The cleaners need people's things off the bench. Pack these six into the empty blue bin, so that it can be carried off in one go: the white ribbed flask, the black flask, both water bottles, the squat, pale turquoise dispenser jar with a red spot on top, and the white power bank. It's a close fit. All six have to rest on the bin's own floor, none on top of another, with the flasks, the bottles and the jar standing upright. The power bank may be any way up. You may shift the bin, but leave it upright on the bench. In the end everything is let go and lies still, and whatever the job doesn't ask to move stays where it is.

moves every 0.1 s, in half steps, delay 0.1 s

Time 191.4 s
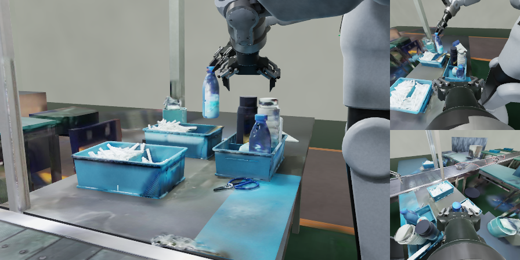C511 R512509577435566461449500586035e649440614 L534519475520566572597496477100e571468345

R511500425500486500490
R511502425500486500490
R510502423500484500490e480484497
R510500423500484500490e478482498
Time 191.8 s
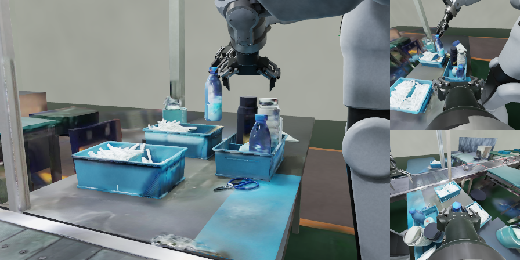C511 R514509560440566454440501580035e646438614 L534519475520566572597496477100e571468345

R512502427500488500490
R514504428500490500490
R517504424500490500490
R517502422500492500490
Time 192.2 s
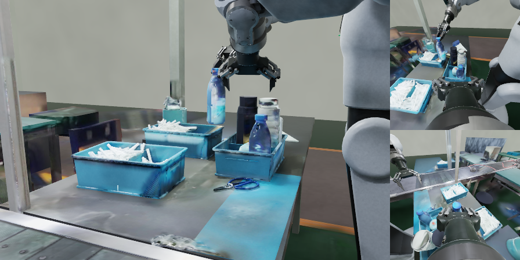C511 R516510549443566451435500576035e642436614 L534519475520566572597496477100e571468345

R517502424500492500490
R519502424500492500490
R520502425499492498490
R524504424499492498490
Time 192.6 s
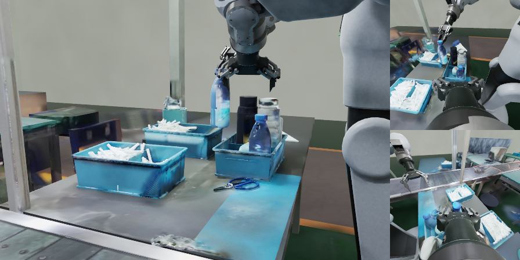C511 R519510534445566448432500573035e639435613 L534519475520566572597496477100e571468345

R523504427500492500490
R524504426500490500490
R523508428500490500490
R521510429500490500490e462486491
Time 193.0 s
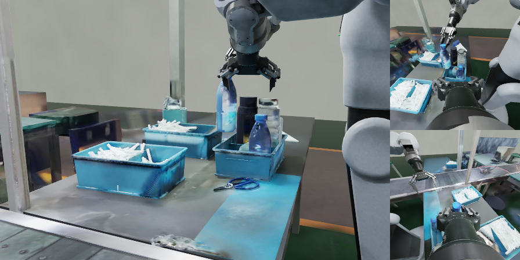C511 R523511519448566446428500569035e633434613 L534519475520566572597496477100e571468345

R518526448500492500490e465494494
R513542469
R509550490
R506546493
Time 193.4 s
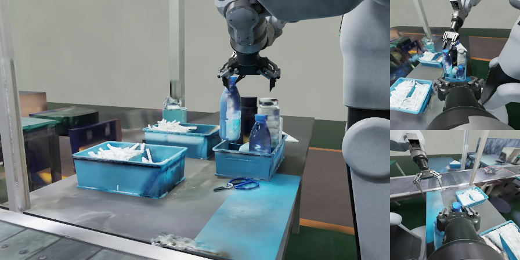C511 R525516512449565444426500567035e627433612 L534519475520566572597496477100e571468345

R504538499
R502534499
R500532500
R502534499
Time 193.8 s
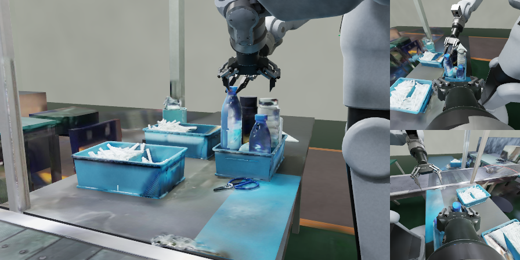C511 R525523512450566444426500567035e624436612 L534519475520566572597496477100e571468345

R503538501
R502544499
R500548500
R502546499
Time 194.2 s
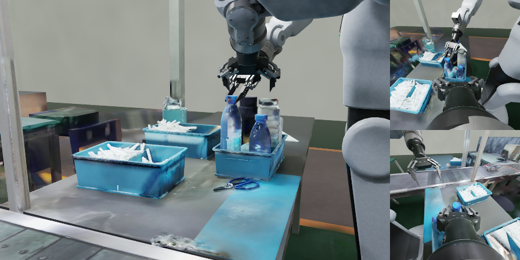C511 R525531512450565444426500567035e621439612 L534519475520566572597496477100e571468345

R503540501
R502524499
R500520500
R499518498
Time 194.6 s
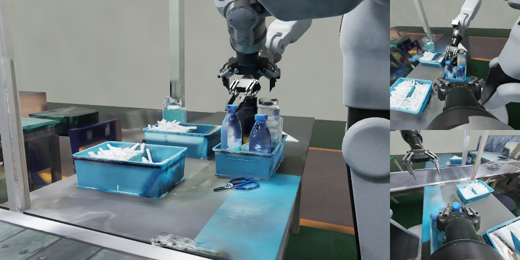C511 R525536512450566444426500567035e619441612 L534519475520566572597496477100e571468345

R502522499
R502518499
R502516499
R502514499
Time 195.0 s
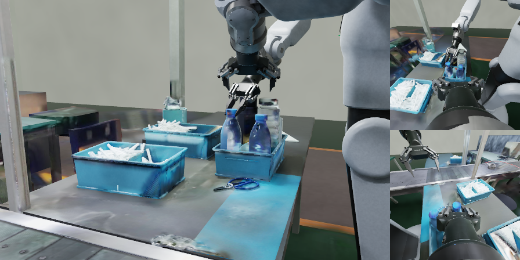C511 R525540512450566444426500567035e617443612 L534519475520566572597496477100e571468345

R502516499
R502514499
R502510499
R502504499
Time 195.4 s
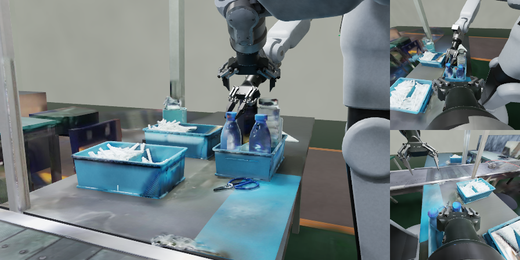C511 R525542512450566444426500567035e616444612 L534519475520566572597496477100e571468345

hold
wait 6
R502502499500500500528
R502502499500500500528
R502502499499500498525
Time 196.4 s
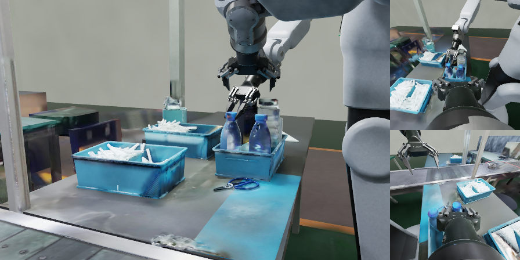C511 R525542512450565444426500567045e616444612 L534519475520566572597496477100e571468345

R500498500500500500509
hold
hold
hold
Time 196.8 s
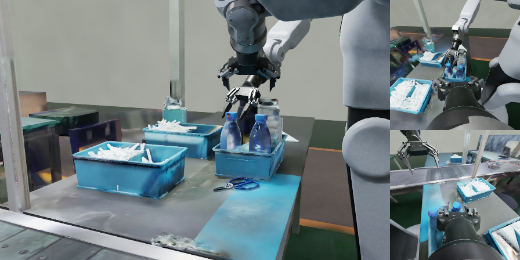C511 R526543512450566444426500567062e619443612 L534519475520566572597496477100e571468345

hold
R510482513
R522466528
R529444551
R532430565
R518422579499502503517
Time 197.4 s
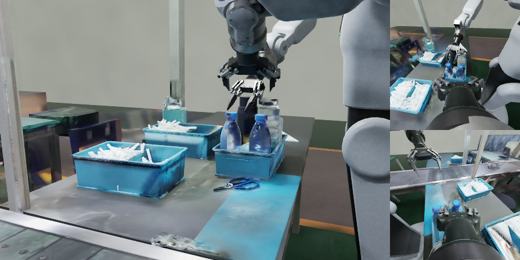C511 R532533520451566443425501566062e630441613 L534519475520566572597496477100e571468345

R507424583498502501517
R497428589501502502526
R492428594501504504517
R494440578501504502518
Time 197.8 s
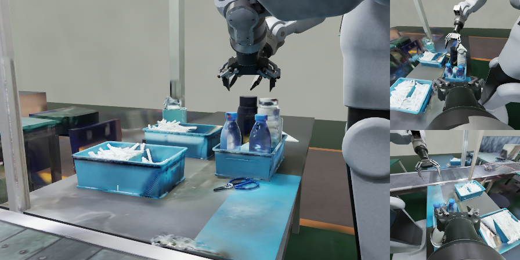C511 R534521534451566443425501566085e646439614 L534519475520566572597496477100e571468345

R492452561501502502511
R494474533501502502507
R493490516
R499496503
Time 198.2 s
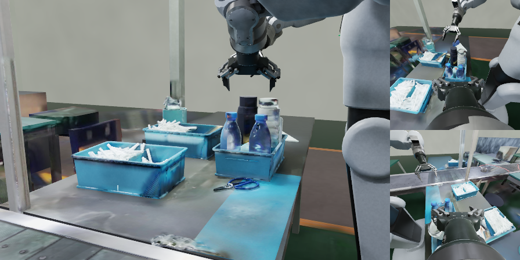C511 R533514544450566444426500567099e653439613 L534519475520566572597496477100e571468345

hold
hold
hold
hold
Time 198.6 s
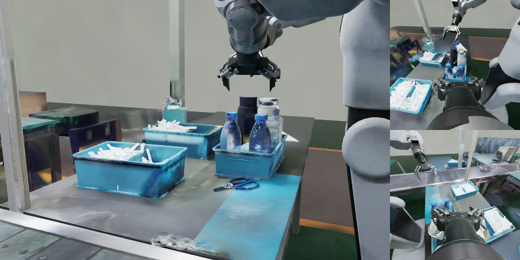C511 R533513544449566444426500567100e654439613 L534519475520566572597496477100e571468345

hold
hold
hold
hold
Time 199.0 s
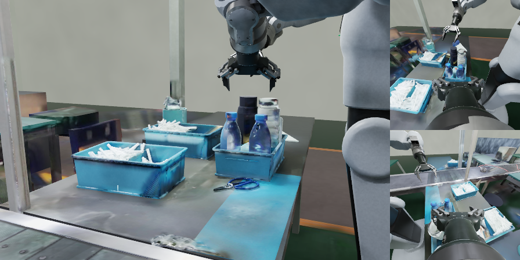C511 R533513544449566444426500567100e654439613 L534519475520566572597496477100e571468345

hold
hold
hold
hold
